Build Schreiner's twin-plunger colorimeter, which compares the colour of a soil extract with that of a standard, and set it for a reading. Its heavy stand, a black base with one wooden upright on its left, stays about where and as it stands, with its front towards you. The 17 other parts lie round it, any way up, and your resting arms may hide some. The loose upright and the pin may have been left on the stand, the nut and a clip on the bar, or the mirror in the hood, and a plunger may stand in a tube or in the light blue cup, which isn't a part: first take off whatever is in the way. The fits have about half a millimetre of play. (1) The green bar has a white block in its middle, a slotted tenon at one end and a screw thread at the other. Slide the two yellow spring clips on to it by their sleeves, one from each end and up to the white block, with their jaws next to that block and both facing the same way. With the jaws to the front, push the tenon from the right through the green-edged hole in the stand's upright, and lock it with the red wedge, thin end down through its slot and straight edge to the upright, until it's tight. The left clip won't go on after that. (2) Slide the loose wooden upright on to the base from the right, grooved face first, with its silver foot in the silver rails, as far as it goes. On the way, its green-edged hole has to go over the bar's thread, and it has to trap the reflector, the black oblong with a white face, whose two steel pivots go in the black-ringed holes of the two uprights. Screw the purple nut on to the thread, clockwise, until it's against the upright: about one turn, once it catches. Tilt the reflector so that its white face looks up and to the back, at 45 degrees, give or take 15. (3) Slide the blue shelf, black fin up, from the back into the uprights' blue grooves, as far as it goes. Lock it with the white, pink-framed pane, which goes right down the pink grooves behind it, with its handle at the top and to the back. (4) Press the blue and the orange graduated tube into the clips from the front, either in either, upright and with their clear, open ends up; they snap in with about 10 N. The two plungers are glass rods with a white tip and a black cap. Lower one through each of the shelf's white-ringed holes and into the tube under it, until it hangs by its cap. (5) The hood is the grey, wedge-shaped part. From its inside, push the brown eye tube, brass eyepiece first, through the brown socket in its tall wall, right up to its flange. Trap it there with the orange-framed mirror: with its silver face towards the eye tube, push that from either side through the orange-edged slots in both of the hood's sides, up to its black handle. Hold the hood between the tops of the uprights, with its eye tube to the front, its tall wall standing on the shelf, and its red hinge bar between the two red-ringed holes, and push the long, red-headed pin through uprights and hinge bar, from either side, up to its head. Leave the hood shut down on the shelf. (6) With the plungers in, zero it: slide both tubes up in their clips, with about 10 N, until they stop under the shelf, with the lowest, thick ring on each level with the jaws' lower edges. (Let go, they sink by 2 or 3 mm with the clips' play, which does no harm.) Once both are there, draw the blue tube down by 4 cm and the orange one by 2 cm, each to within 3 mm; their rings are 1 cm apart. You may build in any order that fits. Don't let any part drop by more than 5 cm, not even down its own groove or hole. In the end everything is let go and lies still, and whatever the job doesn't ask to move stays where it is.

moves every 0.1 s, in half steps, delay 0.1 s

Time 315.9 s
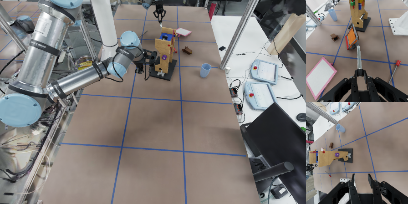C555 R488666432513589543475545414048 L524711654511588455401507490025

L618412372557494491490
L612408375559498492490
L606406375562500493490
L596404372565504496490
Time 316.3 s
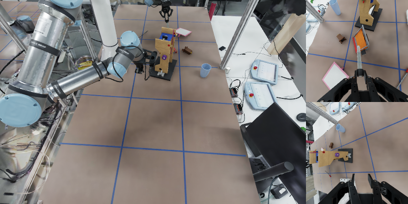C555 R488666432513589543475545414048 L539701638516596476401513489025

L589400371568506497490
L579394366570510498490
L569388363570514498490
L557380360571518500490
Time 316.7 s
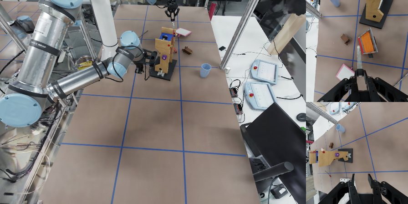C555 R488666432513589543475545414048 L551690623517598503402517495025

L550376358572520502490
L535368353572522504490
L525364349571522506490
L510358346569524507490
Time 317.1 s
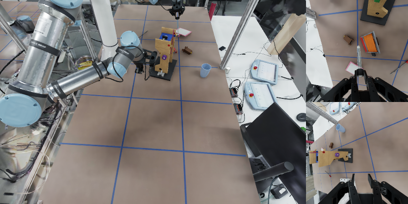C555 R488666432513589543475545414048 L558676606518593531402516508025

L498354342566524509490
L482350339561524508490
L468348336557524510490
L454348333549520509490
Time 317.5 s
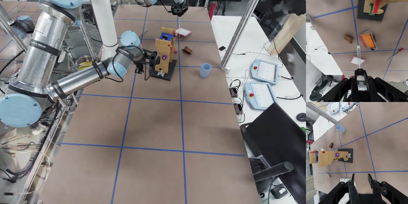C555 R488666432513589543475545414048 L559659587519582553403509521025

L441346332542518507490
L427350329528512506490
L415352327519508503490
L400364327510504503490
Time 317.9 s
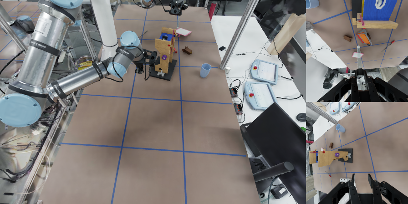C555 R488666432513589543475545414048 L553642567521572566404501529025

L390376328
L388408340
L391436354
L406484380
